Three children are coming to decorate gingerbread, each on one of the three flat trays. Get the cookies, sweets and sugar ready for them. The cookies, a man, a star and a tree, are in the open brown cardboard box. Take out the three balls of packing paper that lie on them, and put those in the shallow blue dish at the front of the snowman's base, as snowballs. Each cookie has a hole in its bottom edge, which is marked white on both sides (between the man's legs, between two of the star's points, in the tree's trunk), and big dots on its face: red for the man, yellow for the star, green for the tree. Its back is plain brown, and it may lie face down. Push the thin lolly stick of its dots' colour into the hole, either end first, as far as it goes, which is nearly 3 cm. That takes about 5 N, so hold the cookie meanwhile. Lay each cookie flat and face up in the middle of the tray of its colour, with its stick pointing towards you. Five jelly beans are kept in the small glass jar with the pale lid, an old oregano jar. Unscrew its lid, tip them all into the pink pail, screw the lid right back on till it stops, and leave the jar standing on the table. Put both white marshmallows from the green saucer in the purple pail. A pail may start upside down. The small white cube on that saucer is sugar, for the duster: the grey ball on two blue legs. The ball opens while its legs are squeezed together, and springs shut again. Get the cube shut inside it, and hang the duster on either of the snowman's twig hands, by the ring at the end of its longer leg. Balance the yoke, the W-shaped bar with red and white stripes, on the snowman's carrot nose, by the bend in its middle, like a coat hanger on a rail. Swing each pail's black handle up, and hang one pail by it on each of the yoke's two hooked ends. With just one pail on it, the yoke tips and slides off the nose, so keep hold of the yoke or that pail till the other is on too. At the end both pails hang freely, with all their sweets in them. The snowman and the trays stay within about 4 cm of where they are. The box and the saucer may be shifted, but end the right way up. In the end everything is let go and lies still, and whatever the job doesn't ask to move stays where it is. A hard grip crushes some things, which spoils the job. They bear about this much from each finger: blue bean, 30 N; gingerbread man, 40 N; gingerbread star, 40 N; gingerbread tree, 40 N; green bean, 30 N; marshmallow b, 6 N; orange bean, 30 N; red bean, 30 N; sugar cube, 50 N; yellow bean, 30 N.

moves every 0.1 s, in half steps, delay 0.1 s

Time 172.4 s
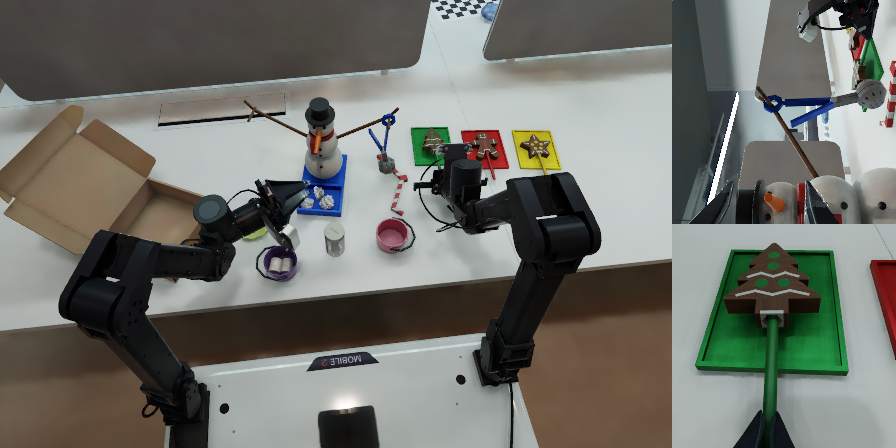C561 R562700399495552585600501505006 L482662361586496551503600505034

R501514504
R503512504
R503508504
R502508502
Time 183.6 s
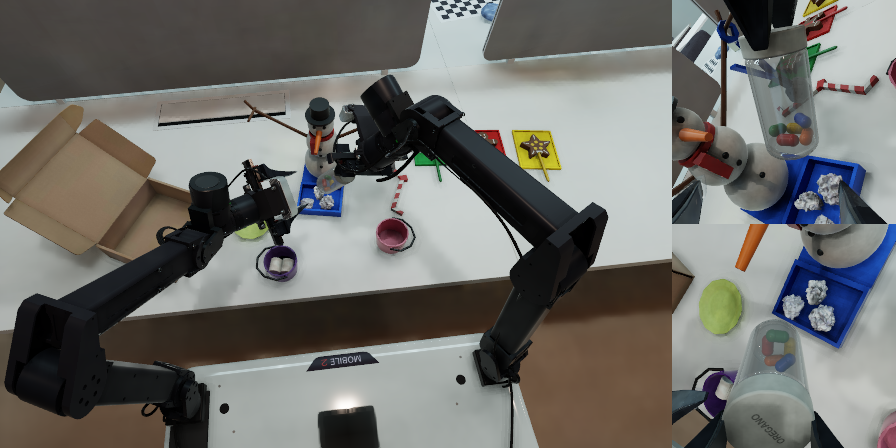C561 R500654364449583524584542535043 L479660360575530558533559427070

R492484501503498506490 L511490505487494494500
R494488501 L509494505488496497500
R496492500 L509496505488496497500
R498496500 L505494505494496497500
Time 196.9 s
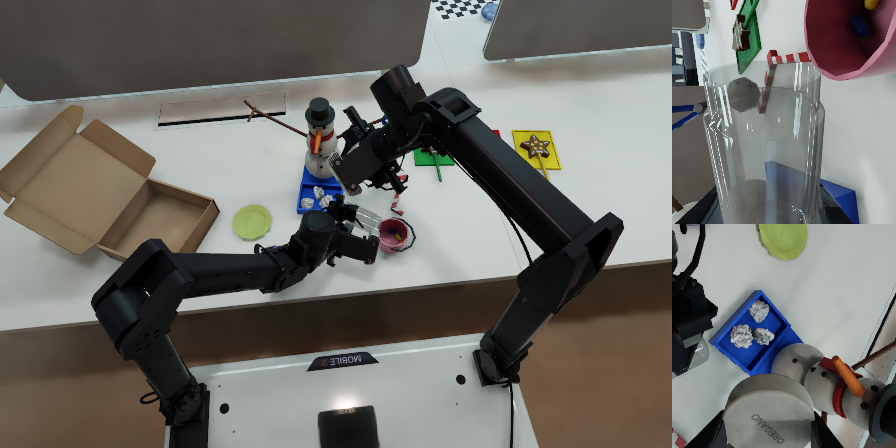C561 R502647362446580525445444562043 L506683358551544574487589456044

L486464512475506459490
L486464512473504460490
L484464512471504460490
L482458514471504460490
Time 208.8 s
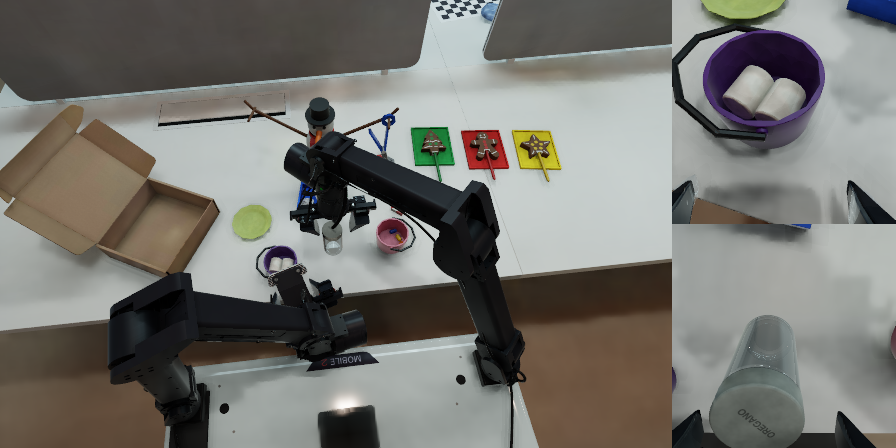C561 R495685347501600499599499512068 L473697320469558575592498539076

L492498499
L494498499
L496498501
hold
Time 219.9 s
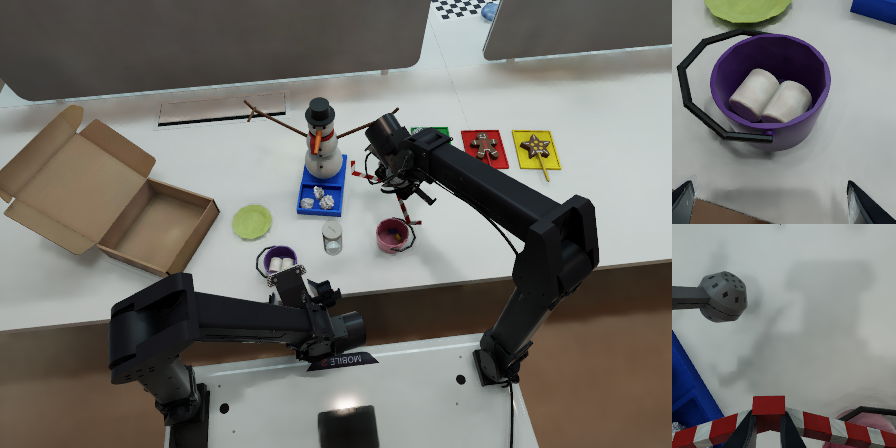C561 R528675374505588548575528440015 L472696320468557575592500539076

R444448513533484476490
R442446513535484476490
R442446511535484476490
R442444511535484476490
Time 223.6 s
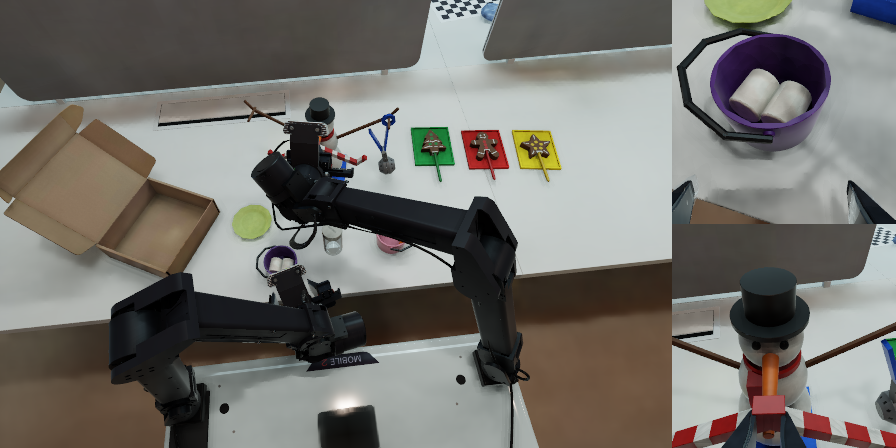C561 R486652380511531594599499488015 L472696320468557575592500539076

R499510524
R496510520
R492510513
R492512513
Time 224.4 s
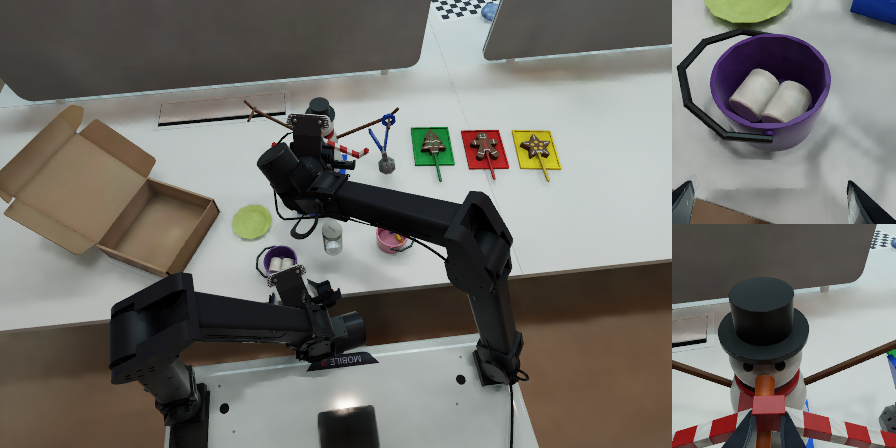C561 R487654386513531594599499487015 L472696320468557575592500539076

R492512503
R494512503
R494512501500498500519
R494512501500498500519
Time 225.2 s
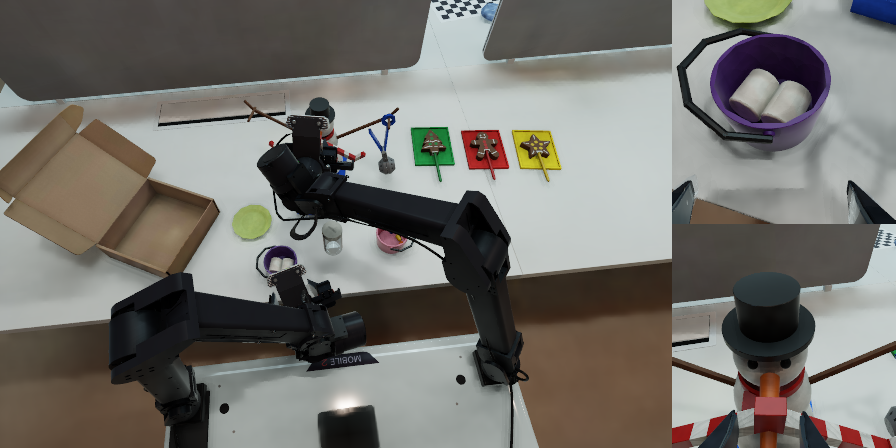C561 R486655386512531594599499488033 L472696320468557575592500539076

hold
hold
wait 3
R499496490 L497506508
R498494480 L494510515
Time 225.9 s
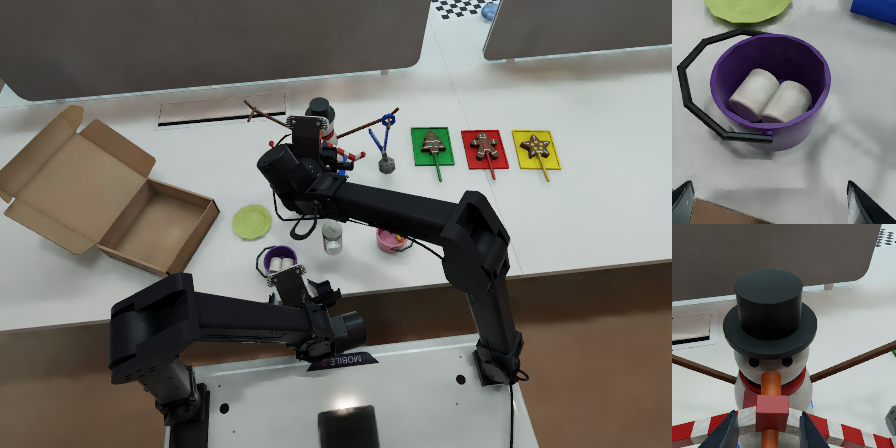C561 R486655386511531594599499488033 L472697320468557575592500539076

R497486459 L488520531
R499476443 L485526542
R502478452 L488524545
R506486468 L493518539
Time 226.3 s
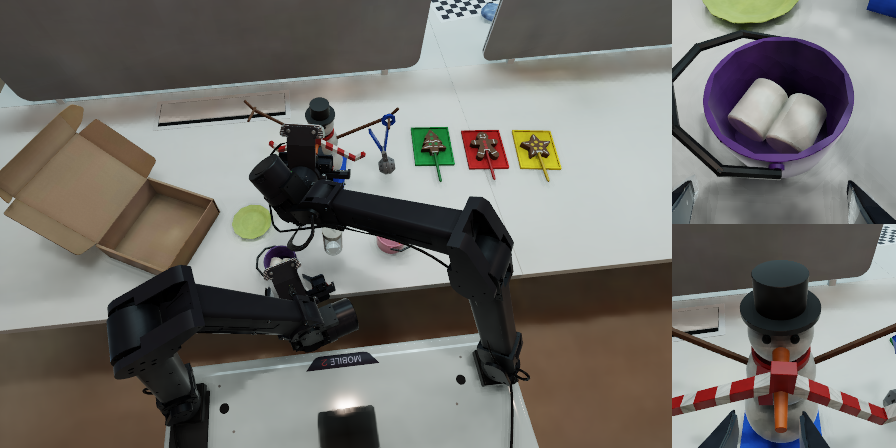C561 R483653377509532594600499490033 L467702327466558574591501540076

R512492487 L499512526
R511492495 L500508516
R508494497 L503496506
R508494497 L504486502
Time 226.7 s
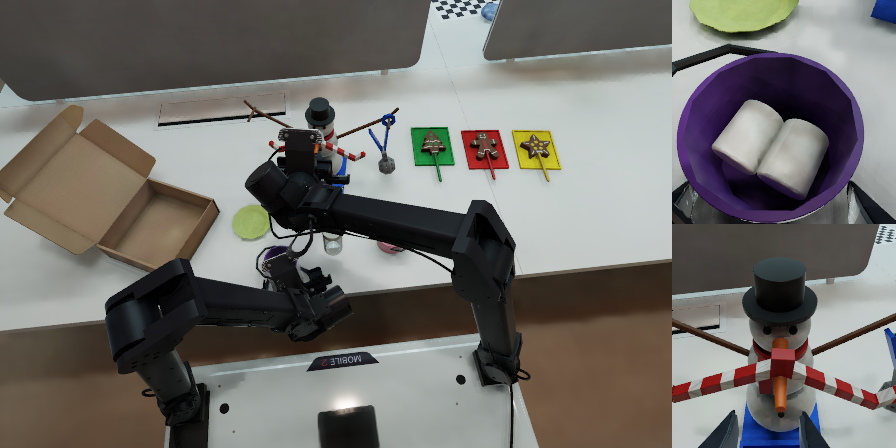C561 R484653376510532594599499490033 L466703330467557575592501540076

R508494497 L504468500
R508494499 L504454500
R506494499 L502468500
R504496499 L500474498500502498493
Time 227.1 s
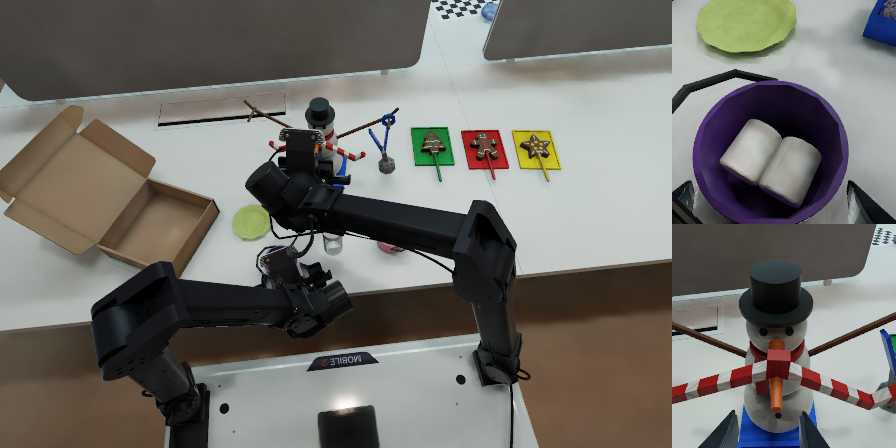C561 R484652376511531594599499489033 L467697331467557575592501540076

L502472498500502498493
L504470500500502498495
L504474500498500500483
L502478500498500500484
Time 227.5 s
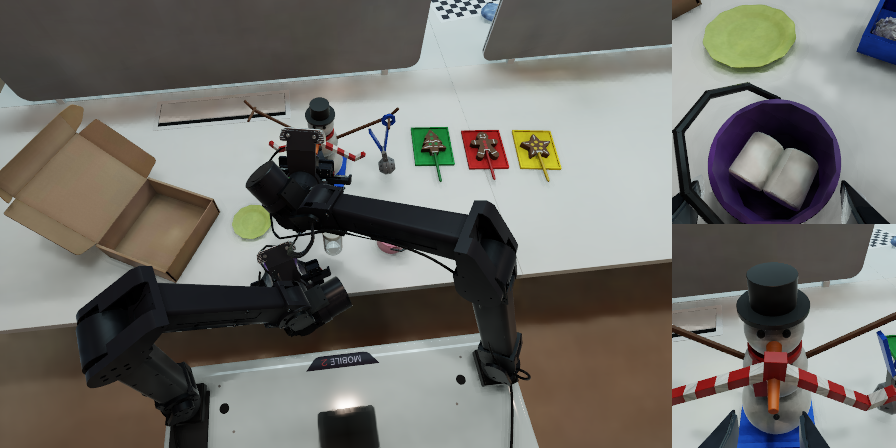C561 R485652376512531594599499488033 L467692331467557575592501539062

L502480500500500498492
L502486500
L504486500500500498479
L504482502500502498480
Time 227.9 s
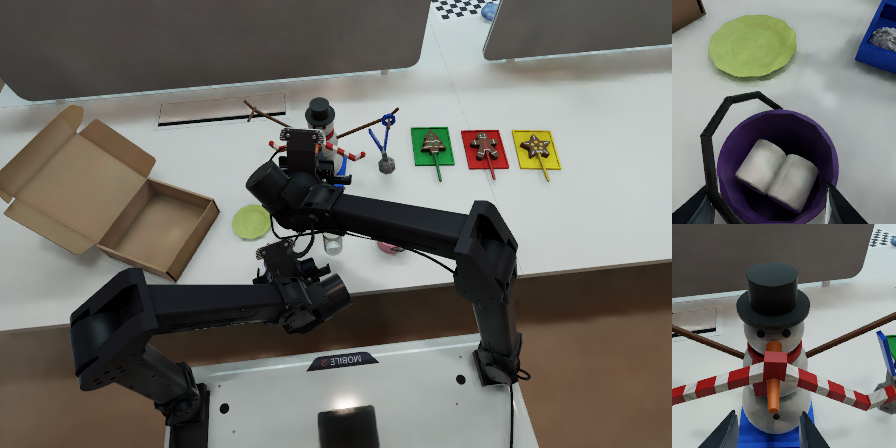C561 R485652376511531594599499488033 L466690331467557575592501539049

L504486502500500496489
L504490502500500498491
L502492500500500498492
L502494500500500498470
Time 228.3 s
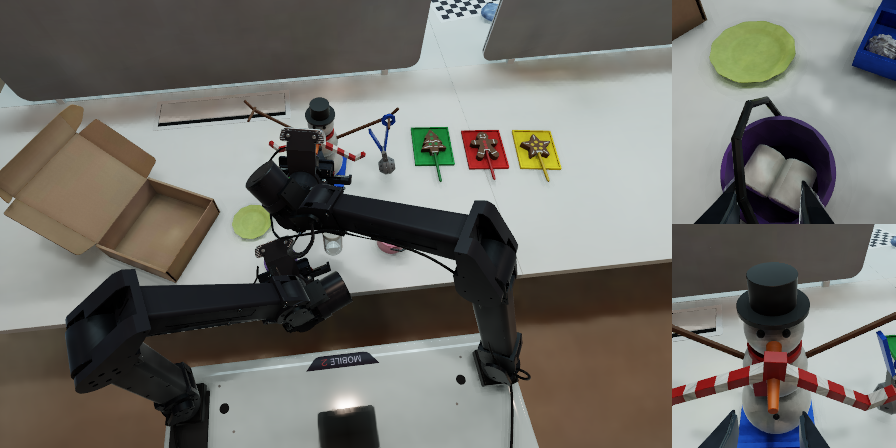C561 R485652376512531594599499488033 L466688331467557575592501539029

L504496502500500498474
L504496502500500498488
hold
L504498500
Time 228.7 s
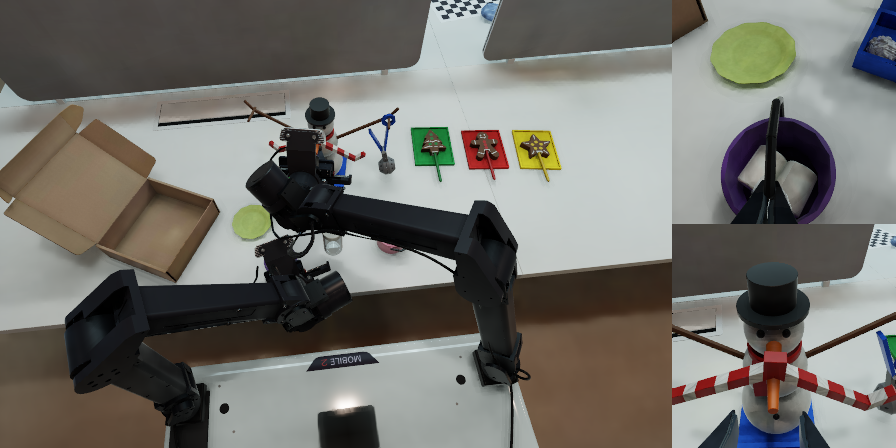C561 R485652376512531594599499488033 L466688331467557575592501539004

hold
hold
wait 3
R508504501498498500500 L500482504
R518510502494498501500 L497466506500502500497
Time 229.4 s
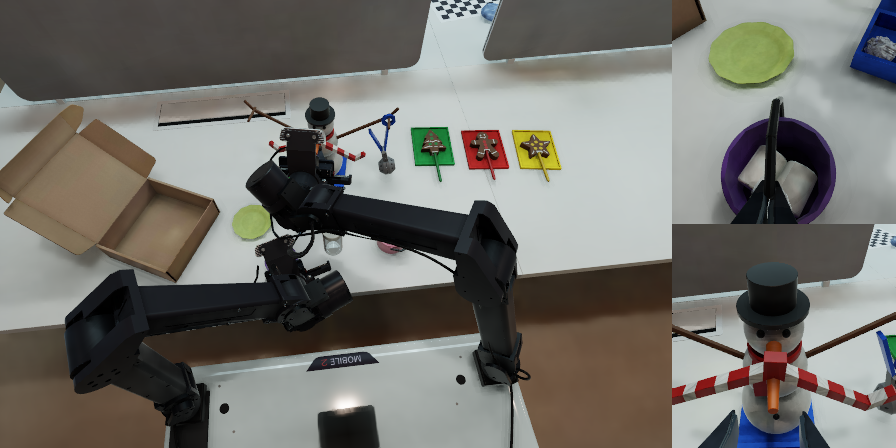C561 R485652375512531594599499488033 L467687331468557575592500539004

R536518504487496504505 L491460527500510500497
R552526504483494504505 L484464546500516502497
R560530503481492506506 L484470563502522502497
R558532503479490505500 L485474569502526502497
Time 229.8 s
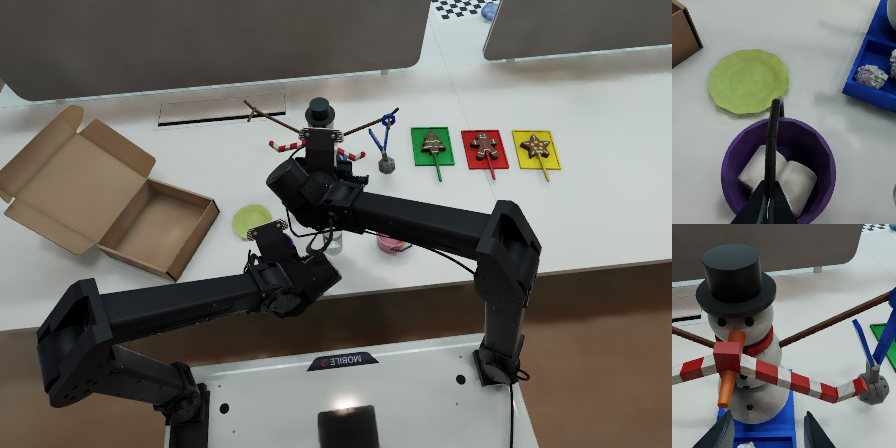C561 R496656376510539591599499490039 L463680338473558577594500533004

R553534498481492506505 L489474571502526502497
R547536494483492504500 L491472571502528500497
R541542481488494502507 L491474571502528500497
R535542474492496501505 L491472571502528500497
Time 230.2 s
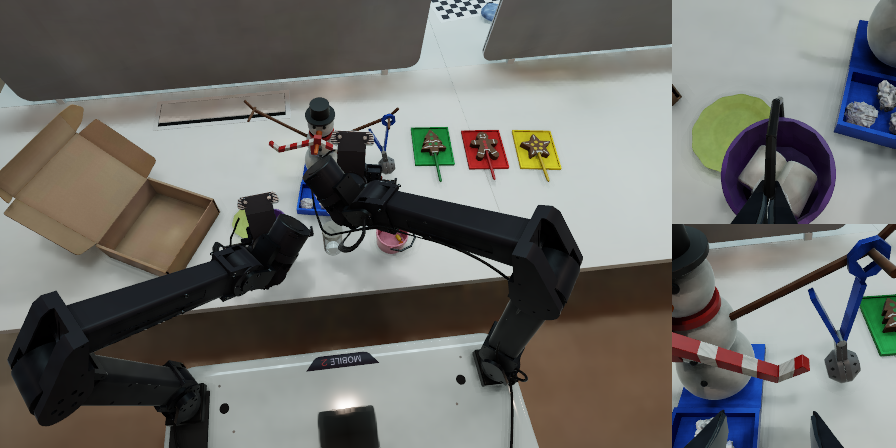C561 R507662374507549587600500492046 L459676352484558580598501519004

R528544465494498499508 L493468572502528500497
R525544461496500500506 L495464574504528499497
R523544459498502500508 L495468572504528499497
R527542459500504500505 L493468572504528499497
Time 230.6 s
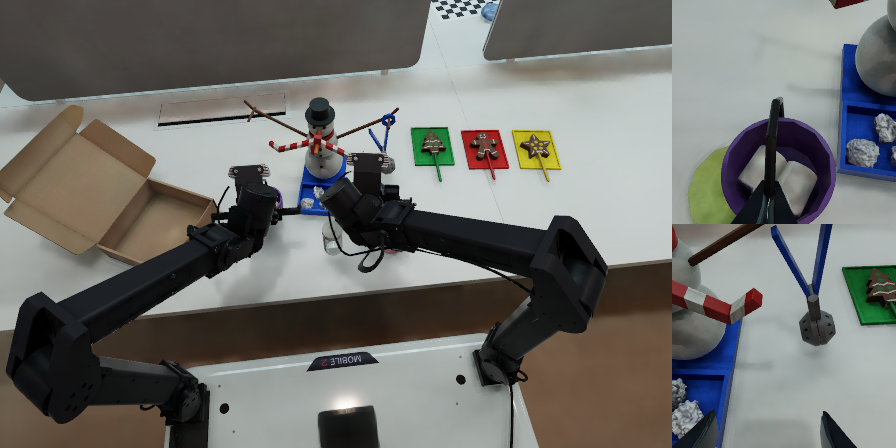C561 R514671365508552585600497493056 L455672364496560580600501504004

R529542457502504500507 L493466574506530497497
R529542457500504498506 L495464574506530497497
R524542457500502500507 L495464570506528499497
R522542454498502502500 L496466566506526499497
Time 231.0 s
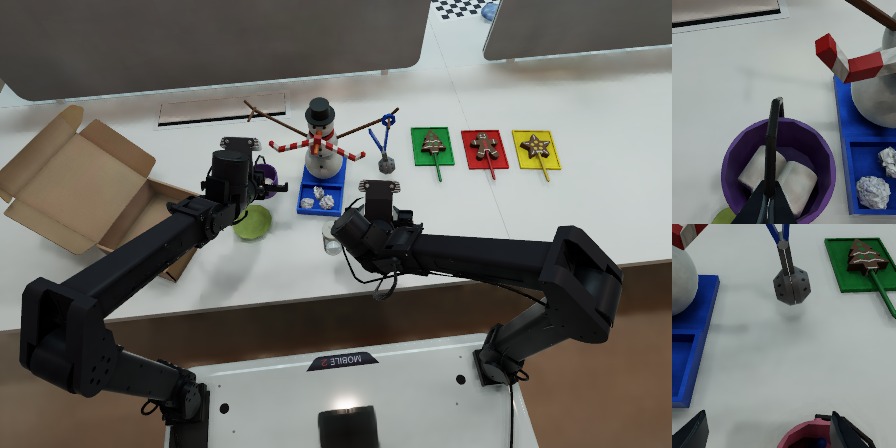C561 R520679356510552585600495491065 L452667378508559580599501490004

R518542452496502503505 L498476548504522499497
R516544452496502503500 L502482532504516499497
R516546452496502503508 L508486517504512499497
R516540456496504501507 L509488509504508499497
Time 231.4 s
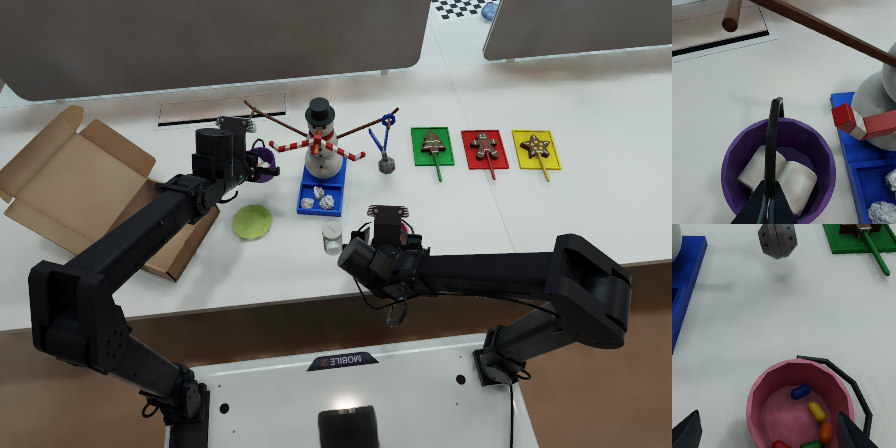C561 R523686348509554584600497492071 L450665384514559579598501482004

R512530467496504501500 L507490507504504497497
R511524473 L507490507504504497497
R511524477 L507490507504504497497
R508522481498502500500 L507488507504504497497
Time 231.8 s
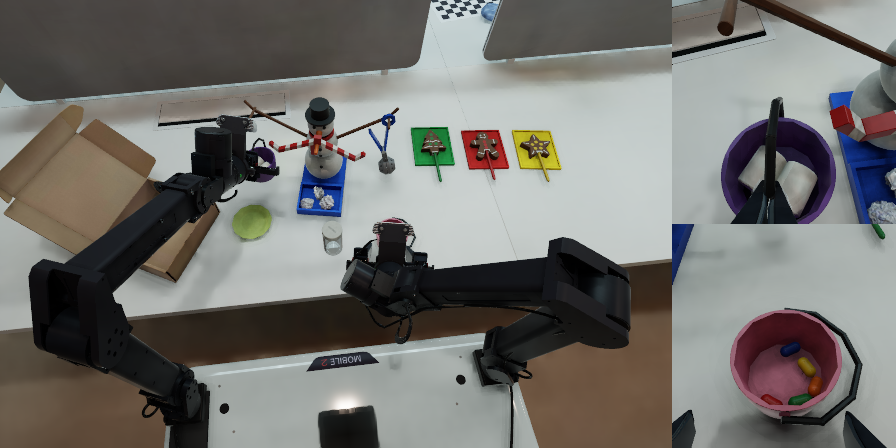C561 R525692340508556582600499491076 L451665384515559579598501480004

R508518485 L505488507
R508516487 L503490504
R507514489498500498500 L502496502
R507514489
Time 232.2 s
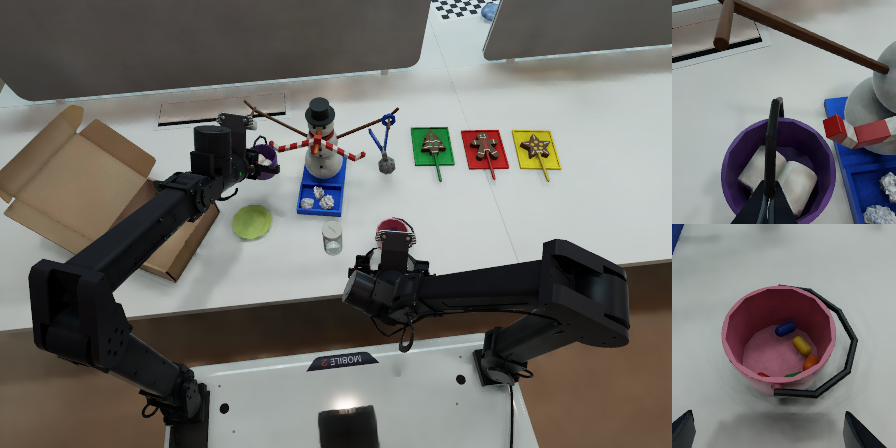C561 R525694338508557582600500490076 L451664385517558580598500479004

R507514489
R507514489496500498500
R507510493
R504508497
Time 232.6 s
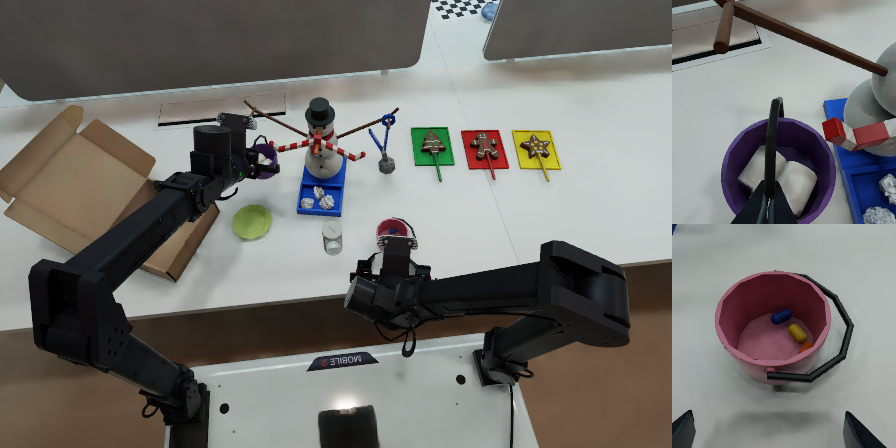C561 R526695336508557581600500490076 L451663385517558580598500479004

R502506498
R502506498
R502506498
R502506498
R502506498
R502504498
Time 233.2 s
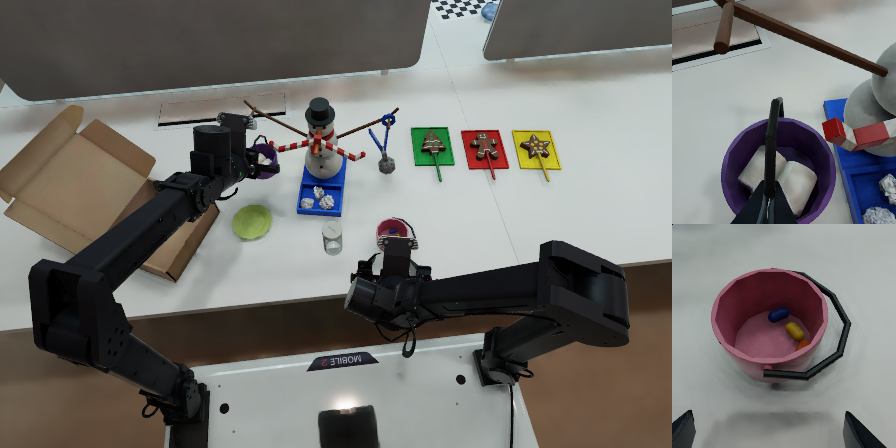C561 R526696336508558581600499490076 L451663385517558580598500479004

hold
hold
hold
R501508510
R500514520500502500500
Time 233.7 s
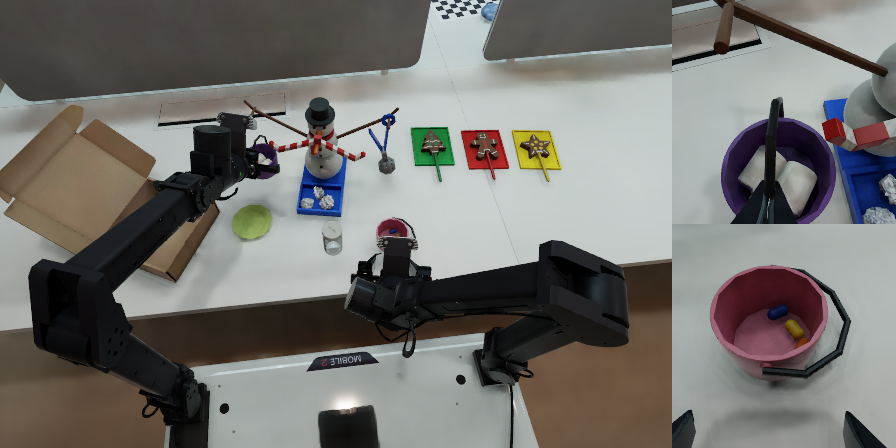C561 R527697336509558581600499490076 L451663385517558580598500479004

R498522536
R496526548502500500500
R494522546
R495516540
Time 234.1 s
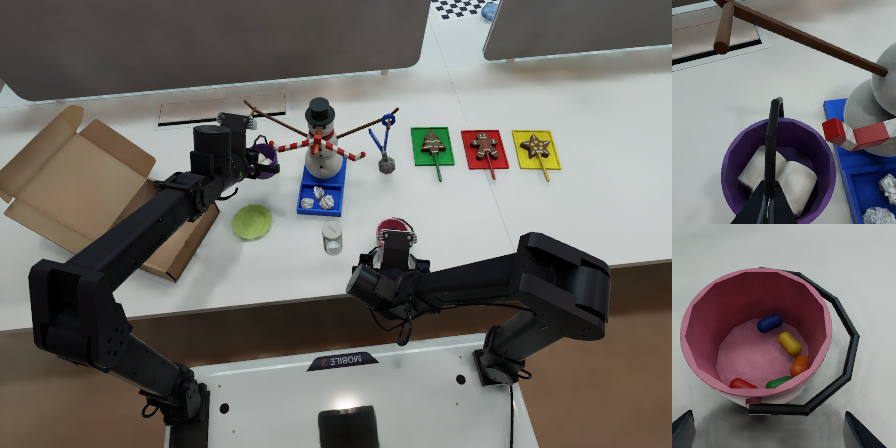C561 R528702344511558580599498488076 L451663385517558580598500479004

R495510526
R494504515
R495492507
R496482503
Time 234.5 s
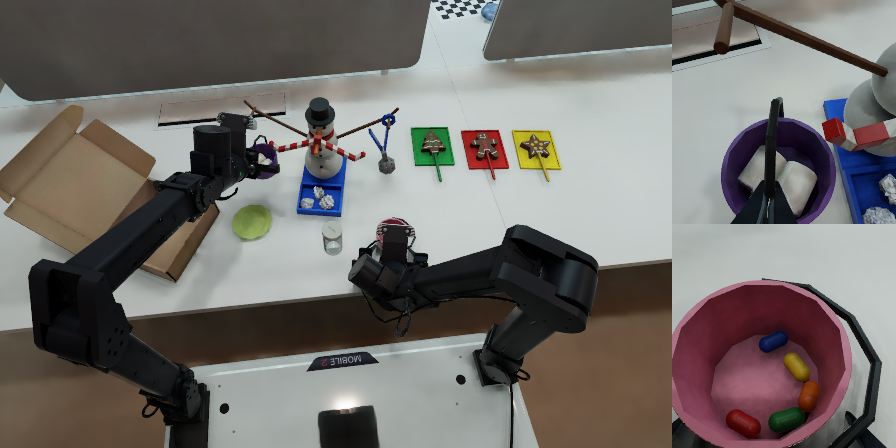C561 R528704347510558581599498489076 L451663385517558580598500479004

R496464501
R498452502
R498448502502500500492
R498450502500500500492
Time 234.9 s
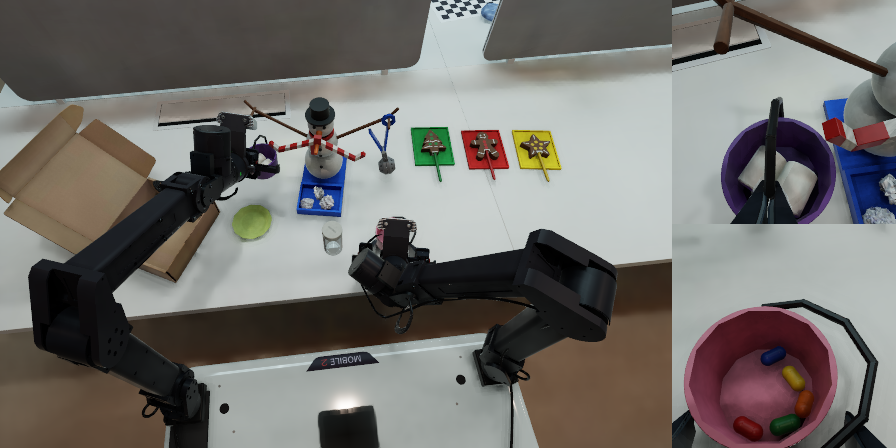C561 R527696347510558581599498489073 L451663385517558580598500479004

R500458502500500500480
R500464502502500500484
R500472502502500500472
R500476504502500500479
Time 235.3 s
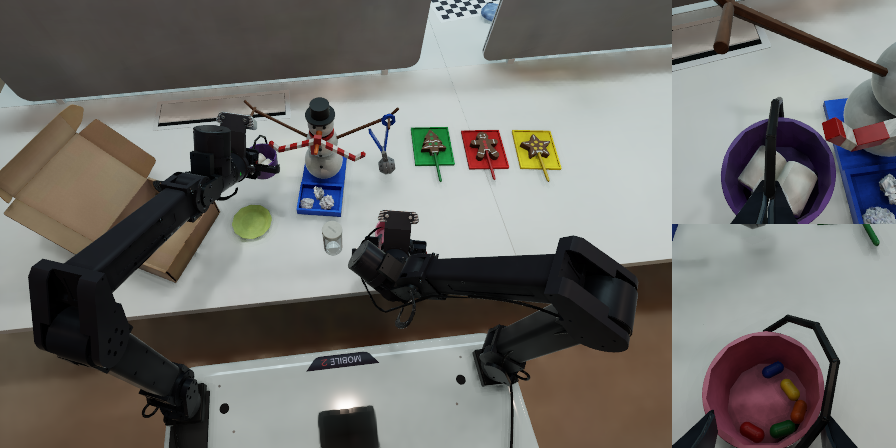C561 R528691347510558581599498489049 L451663385517558580598500479004

R498482504502500500482
R498486504502500502491
R498488502502500502470
R498490502502500502474
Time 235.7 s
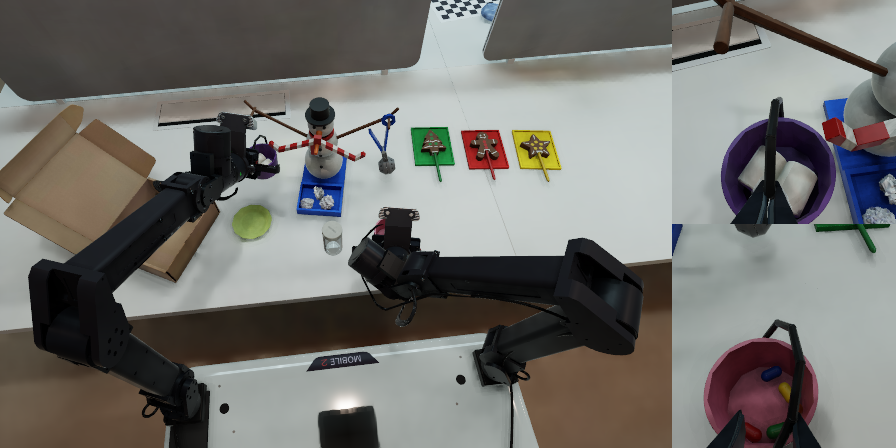C561 R528689348510558581599498489019 L451663385517558580598500479004

R498492504502500502489
R498494504
R496494503
R496494501
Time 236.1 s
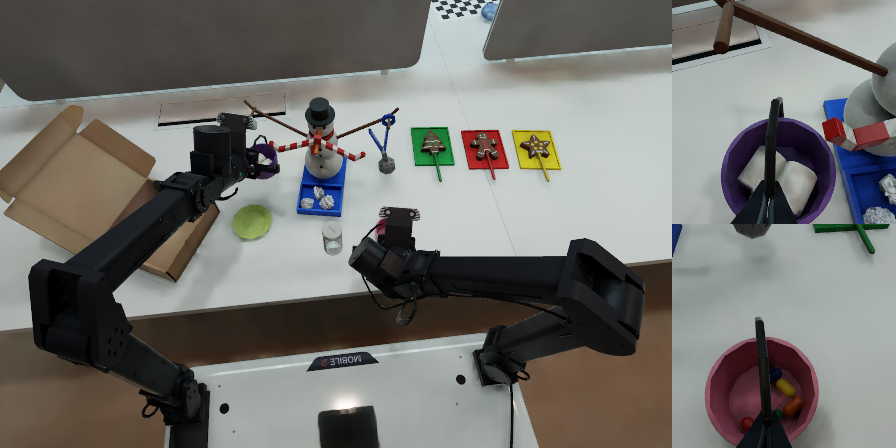C561 R528688348510558580599498489004 L451663385517558580598500479004

R496494501
R498494502
R498496502
R498496502
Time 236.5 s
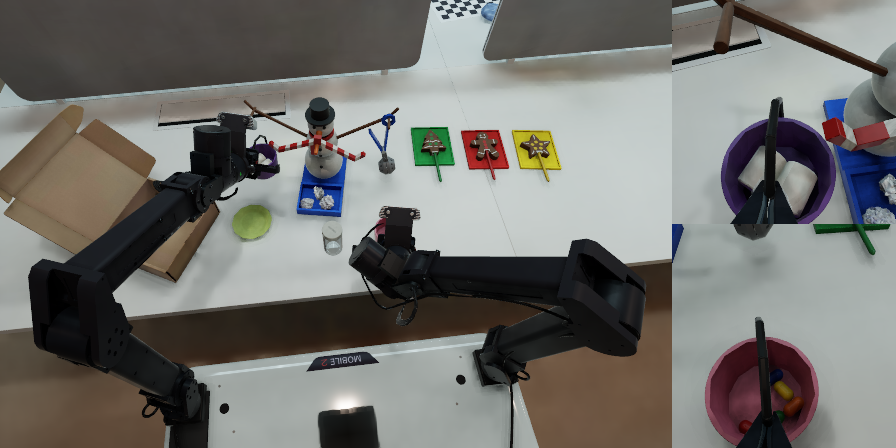C561 R528688348510558581599499489004 L451663385517558580598500479004

hold
hold
hold
hold
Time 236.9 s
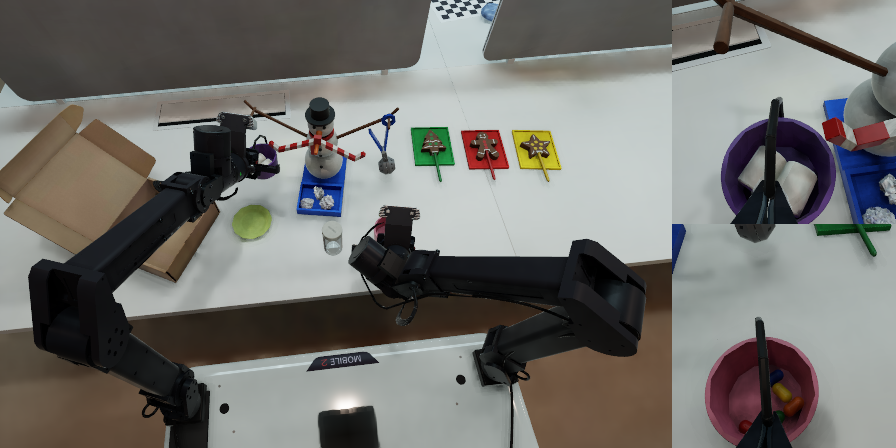C561 R527687348509558581599499489004 L451663385517558580598500479004

R500484502 L498492500
R499466506 L494484499
R497458524500498498497 L496486500
R495462542499494496497 L498490500
R489466553499492496497 L500494498
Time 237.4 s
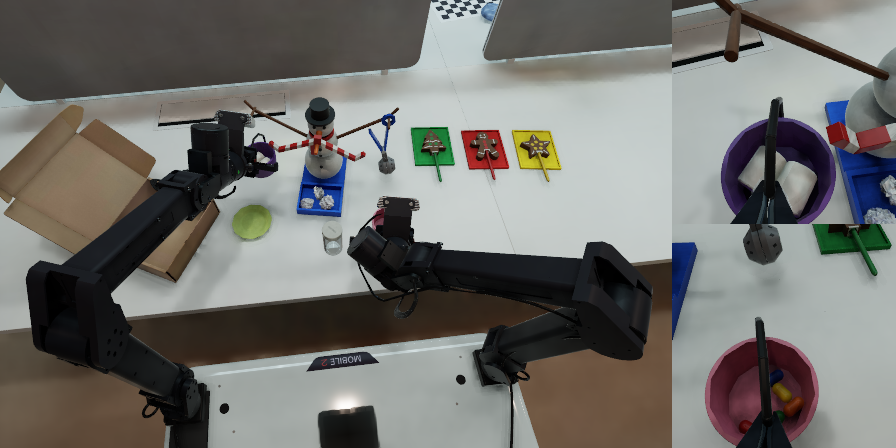C561 R526680352508558581600499490004 L451662385517558580598500479004

R485466559498490498497 L500496498
R480468560498488500497 L500496498
R480468562500488500497 L500494500
R481470558500488500497 L500494500
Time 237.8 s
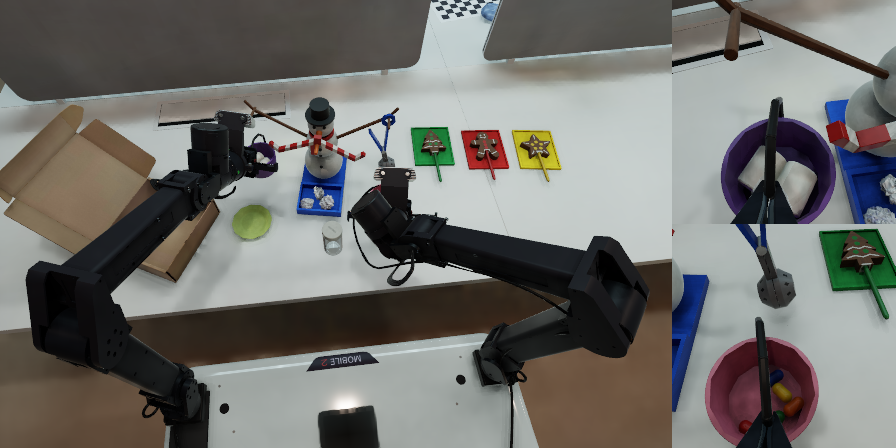C561 R524673364505558581600499495004 L451662385517558580598500479004

R483472552500490500497
R485480538500492500497
R486484531500492500497
R488488529498494500497
